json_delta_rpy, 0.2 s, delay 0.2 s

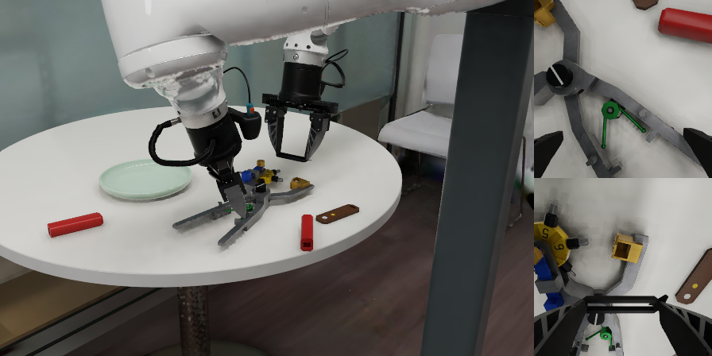R 359 -74 92, -3 25 -97, -100 -7 1, 63. L 377 77 55, -12 -31 -94, -74 66 -13, 99. Camera -180 770 465, 53 -75 -39, -82 -58 0

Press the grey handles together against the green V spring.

{"right": {"position": {"x": 8.4, "y": 43.1, "z": -11.0}, "rotation": {"roll": -0.2, "pitch": -0.4, "yaw": -1.5}, "grip": 0.21}, "left": {"position": {"x": 1.6, "y": 18.1, "z": -3.2}, "rotation": {"roll": -7.9, "pitch": 6.1, "yaw": 10.9}, "grip": 0.99}}
